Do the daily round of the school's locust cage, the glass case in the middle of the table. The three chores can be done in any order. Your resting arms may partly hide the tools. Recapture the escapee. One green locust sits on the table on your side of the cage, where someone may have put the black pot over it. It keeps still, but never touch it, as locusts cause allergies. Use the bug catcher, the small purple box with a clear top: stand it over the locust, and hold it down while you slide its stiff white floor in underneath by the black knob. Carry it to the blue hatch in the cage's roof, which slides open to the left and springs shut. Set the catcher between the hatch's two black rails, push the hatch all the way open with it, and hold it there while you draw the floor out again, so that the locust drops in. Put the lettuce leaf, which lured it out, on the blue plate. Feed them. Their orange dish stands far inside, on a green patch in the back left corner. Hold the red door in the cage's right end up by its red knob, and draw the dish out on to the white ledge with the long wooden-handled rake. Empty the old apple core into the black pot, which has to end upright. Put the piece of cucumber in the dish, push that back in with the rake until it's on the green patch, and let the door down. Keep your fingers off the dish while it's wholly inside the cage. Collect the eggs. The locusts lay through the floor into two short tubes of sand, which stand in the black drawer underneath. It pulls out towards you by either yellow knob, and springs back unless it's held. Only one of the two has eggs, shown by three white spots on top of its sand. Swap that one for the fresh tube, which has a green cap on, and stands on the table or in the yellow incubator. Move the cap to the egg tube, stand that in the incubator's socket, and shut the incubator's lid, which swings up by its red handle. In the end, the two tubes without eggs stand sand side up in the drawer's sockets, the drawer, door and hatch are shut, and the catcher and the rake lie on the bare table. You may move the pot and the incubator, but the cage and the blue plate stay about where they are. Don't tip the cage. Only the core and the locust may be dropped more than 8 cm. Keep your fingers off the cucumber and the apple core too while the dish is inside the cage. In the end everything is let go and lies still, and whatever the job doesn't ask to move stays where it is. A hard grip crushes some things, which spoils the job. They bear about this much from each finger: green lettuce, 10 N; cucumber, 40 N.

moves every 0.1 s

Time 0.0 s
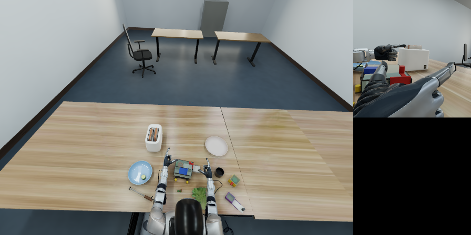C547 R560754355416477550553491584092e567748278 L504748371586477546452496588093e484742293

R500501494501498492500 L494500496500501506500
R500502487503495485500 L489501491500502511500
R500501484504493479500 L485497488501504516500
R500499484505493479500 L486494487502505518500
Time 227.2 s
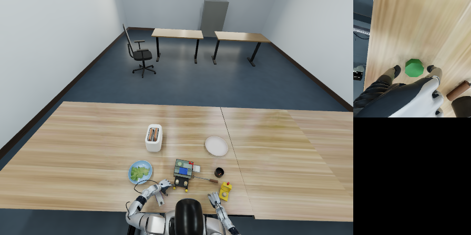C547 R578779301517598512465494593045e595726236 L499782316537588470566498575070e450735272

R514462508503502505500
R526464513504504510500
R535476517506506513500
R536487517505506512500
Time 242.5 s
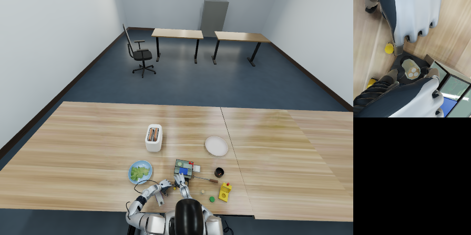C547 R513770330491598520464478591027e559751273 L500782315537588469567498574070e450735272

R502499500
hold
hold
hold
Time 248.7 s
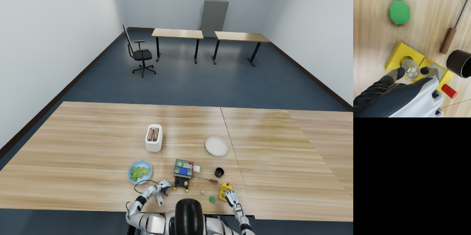C547 R602773309491591540482459589027e600721243 L499782315536588469566499575070e450735272

R498506497493500499490
R497507500487500498490
R496508501483500497490
R497508500483501498490
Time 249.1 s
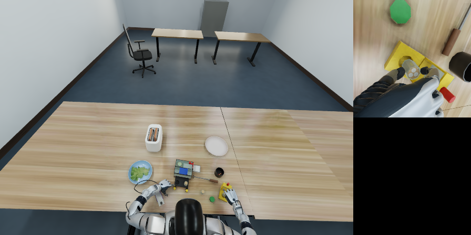C547 R602773310494594532479467592027e601719244 L499782315536588469566499575070e450735272

R497508498488501499490
R498509495492501501490
R498509494494501501490
R498509493495501501490
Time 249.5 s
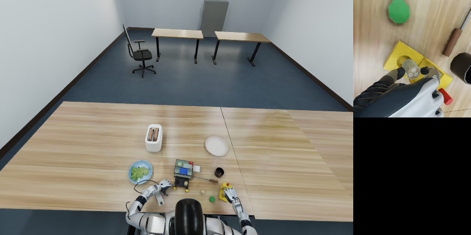C547 R602773311495596526479473594027e601718245 L499782315536588469566499575070e450735272

R498509493495501501490
R498509493495501501490
R498509493495501501490
R498509493495501501490
R497503493495501501490
R496498493495501501490
R496498494496500501490
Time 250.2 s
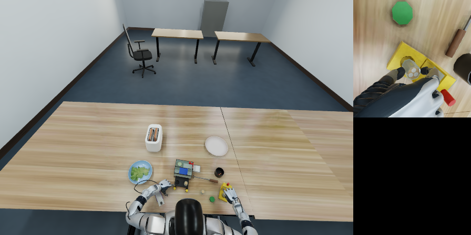C547 R601773309496597522480478595027e601717245 L499782315536588469566499575070e450735272

R497498498
R498498502
R498499501
hold
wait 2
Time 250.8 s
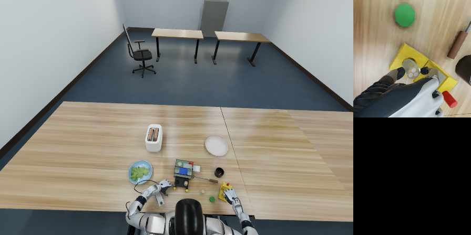C547 R601773309495598521480478596027e601716244 L499782315536588469566499575070e450735272

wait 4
R498501500
R498501500
R499502500
R500503500
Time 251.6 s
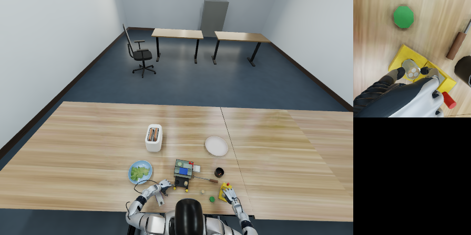C547 R600773309494597522480478595027e601717244 L499782315536588469566499575070e450735272

R500503499
R501505498
R501505498
R501505498
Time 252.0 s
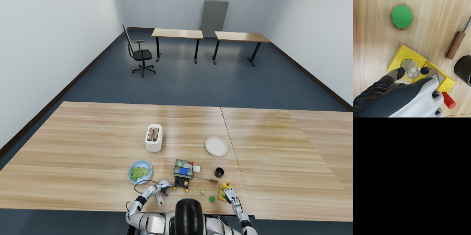C547 R601773310494597522481477596027e601717245 L499782315536588469566499575070e450735272

R500505497
R500504497
R499503498
R499503498
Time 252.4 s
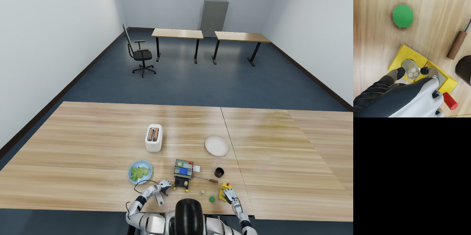C547 R601774309495597522481478596027e601718245 L499782315536588469566499575070e450735272

R499503498
R499502498
R499502499
hold
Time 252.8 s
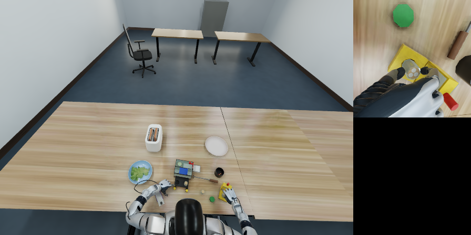C547 R601774309495597522481478596027e601718245 L499782315536588469566499575070e450735272

hold
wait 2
R501501499
R501502499
R501503500
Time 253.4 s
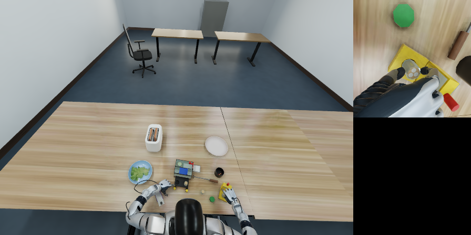C547 R601775309495597522481478596027e601718245 L499782315536588469566499575070e450735272

R501504500
R501503500
R501503500
R501502500
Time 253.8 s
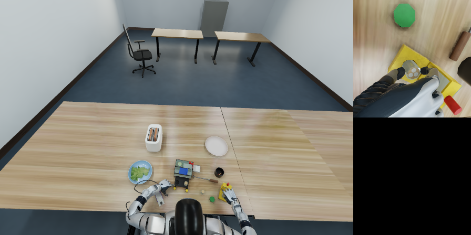C547 R601776309495598521481478596027e601719245 L499782315536588469566499575070e450735272

R501502500
R501502500500501500519
R501501500500501500519
R500501499500501500512
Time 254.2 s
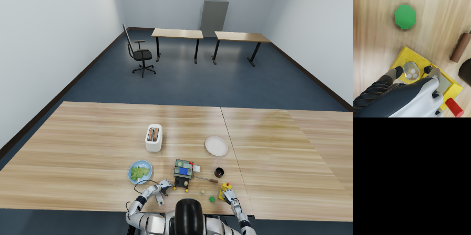C547 R600777309494598521481478596037e601720245 L499782315536588469566499575070e450735272

R502499501
R502499502
R501498502
hold
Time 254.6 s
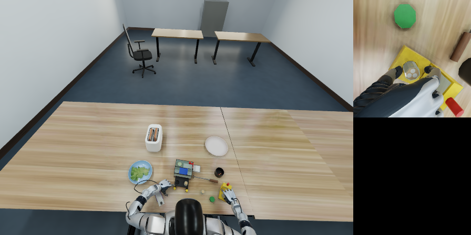C547 R601777309494598521481478596038e601719245 L499782315536588469566499575070e450735272

R501496500
R500492500
R496484499500499499500
R493477500499499499500
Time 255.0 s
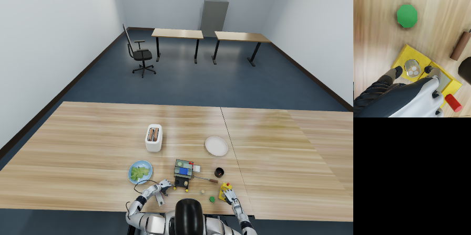C547 R601775308495598521480479596038e601718244 L499782315536588469566499575070e450735272

R479481498498497495508
R467488495498495491508
R466493495498494490505
R467495494498494489508
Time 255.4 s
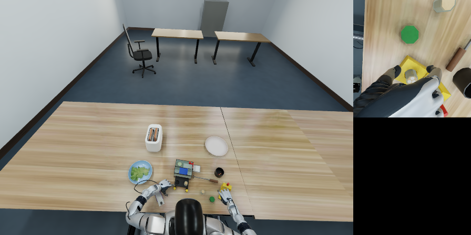C547 R592770306502599517474484595044e601713241 L499782315536588469566499575071e450735272

R469499493498495490508
R470502491497495490505
R476503492497496493500
R484507494498497495500
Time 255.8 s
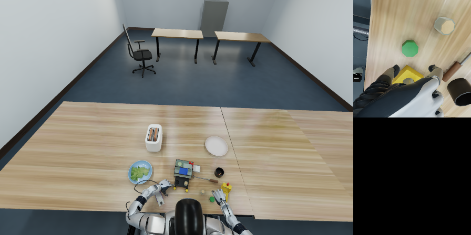C547 R582770304513598514468491594050e600715240 L499782315536588469566499575071e450735272

R489512495498498497500
R492514496
R495513495
R496512495
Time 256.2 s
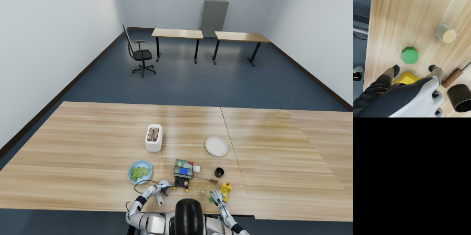C547 R580773304515598514466492594050e600719240 L499782315536588469566499575071e450735272

R496510496499499499500
R495510497
R495510497498499498500
R496507497
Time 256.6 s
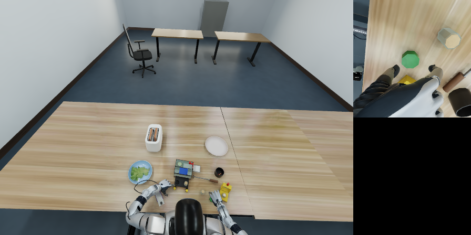C547 R579776304516598514466493594050e599721240 L499782315536588469566499575071e450735272

R497505497
R498503497
R498502497
R497502497
R497502498
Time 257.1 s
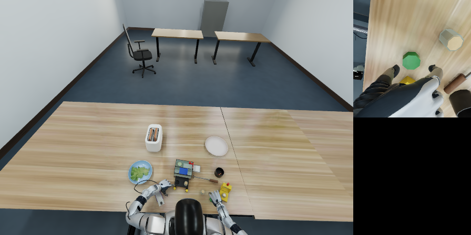C547 R579777303517598513466494594050e599722240 L499782315536588469566499575071e450735272

R497501498
R498500499
hold
hold
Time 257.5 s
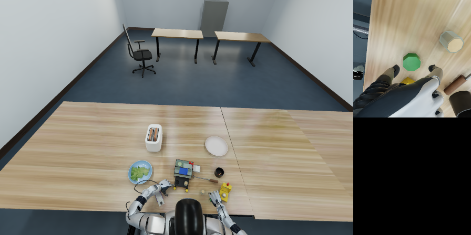C547 R579777303517598512465494594050e598722240 L499782315536588469566499575071e450735272

hold
R500506500
R500512500
R501516500
R501516499
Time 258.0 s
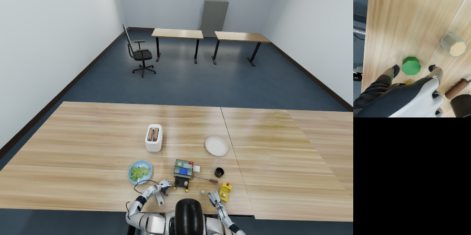C547 R578781303516598513466494594050e597725240 L499782315536588469566499575071e450735272

R501512499
R501509499
R501505500
R500503500
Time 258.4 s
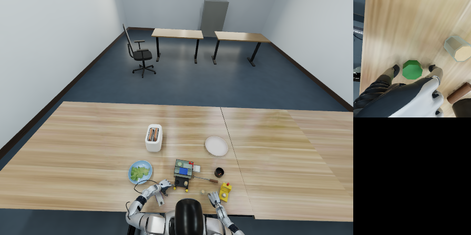C547 R578783303517598513466494594050e597726241 L499782315536588469566499575071e450735272

R500502500500499500460
R501502500500499500460
R500501500500500501481
R500501500500500500481
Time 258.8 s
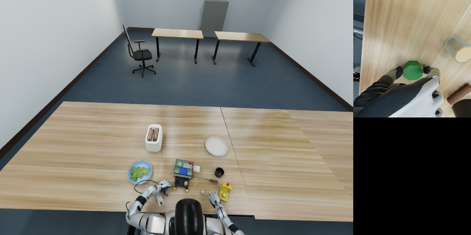C547 R578783303517598513465494593034e597726241 L499782315536588469566499575071e450735272

R500501500500500500481
R500498500
R500496500
R500490500
R500485501
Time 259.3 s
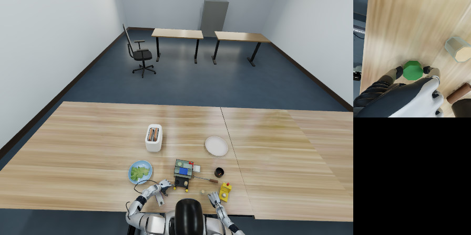C547 R578783303517598513464494593034e597726241 L499782315536588469566499575071e450735272

R500478501
R500475502
R500481503
R500489504
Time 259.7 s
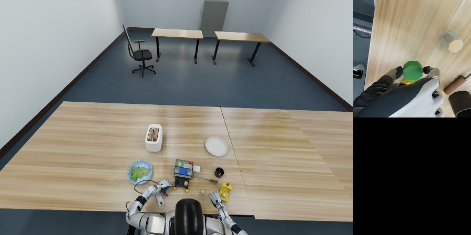C547 R578776302517598512464494593034e599721240 L499782315536588469566499575071e450735272

R500496502
R501497501
R501498501
R501498501
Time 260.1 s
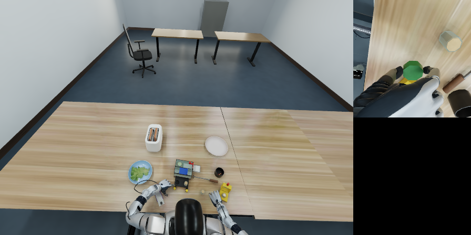C547 R578775303517598513464494593034e599720240 L499782315536588469566499575071e450735272

hold
hold
hold
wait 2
R506484502
